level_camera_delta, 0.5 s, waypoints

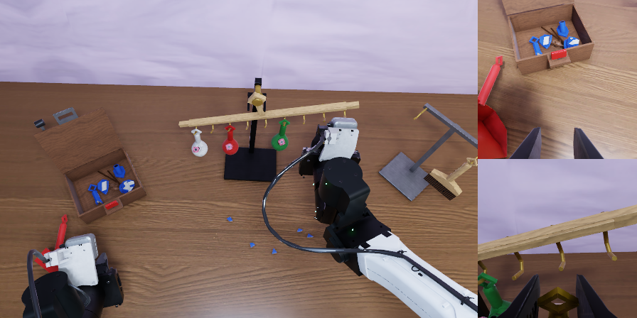R 184 584 380, 8 15 99, 100 -3 -8, 24. L -250 662 139, -18 62 76, 98 1 22, 25. Camera 849, 2 88 47, 100 -2 0

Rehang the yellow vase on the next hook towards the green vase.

R502502518502501502494 L501499501499500499501
